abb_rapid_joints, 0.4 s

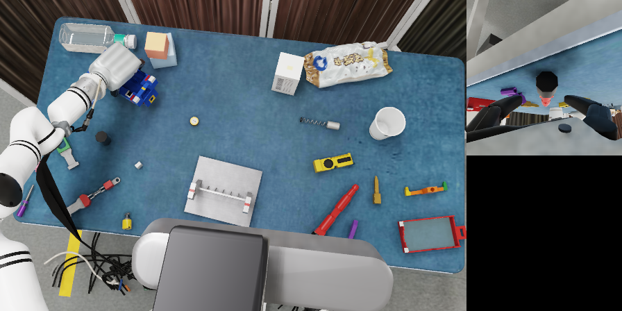R joints -9 -97 -6 -91 -116 67 -101, 215 -201 44, 61 -40 -68, 55 84 1, 49, tips -9 65 131, -9 134 137, -15 88 81, -33 87 76, -52 92 73. L joints -62 -79 4 -46 96 28 -23, 575 298 90, 4 8 -100, 89 -45 0, 77, tips -8 52 139, -8 146 147, 6 89 89, 23 90 84, 42 97 82. Camera 197 -20 1105, 21 3 -98, 13 -99 0
T_ROB_R: MoveAbsJ [-8.9,-96.5,-6.1,-91.3,-115.6,67.1,-101.4], vmax, fine, tool0;
T_ROB_R: g_MoveTo 49.4;
T_ROB_R: Set_thumb [-9.2,65.1,130.8];
T_ROB_R: Set_index [-8.8,134.4,136.9];
T_ROB_R: Set_middle [-15.0,88.0,80.8];
T_ROB_R: Set_ring [-32.8,87.3,75.8];
T_ROB_R: Set_little [-51.9,92.3,72.8];
T_ROB_L: MoveAbsJ [-61.6,-79.0,4.1,-46.0,95.6,27.8,-22.8], vmax, fine, tool0;
T_ROB_L: g_MoveTo 77.5;
T_ROB_L: Set_thumb [-7.6,51.9,139.0];
T_ROB_L: Set_index [-7.6,145.6,147.3];
T_ROB_L: Set_middle [5.6,88.9,88.8];
T_ROB_L: Set_ring [23.4,89.9,84.1];
T_ROB_L: Set_little [41.9,96.8,81.7];

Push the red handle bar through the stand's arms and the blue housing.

T_ROB_R: MoveAbsJ [-8.4,-97.8,-5.2,-89.3,-114.9,66.6,-101.3], vmax, fine, tool0;
T_ROB_R: g_MoveTo 46.4;
T_ROB_R: Set_thumb [-9.2,64.6,130.9];
T_ROB_R: Set_index [-8.8,135.0,136.9];
T_ROB_L: g_MoveTo 32.3;
T_ROB_L: Set_thumb [-7.6,51.8,138.9];
T_ROB_L: Set_index [-7.6,145.1,147.3];
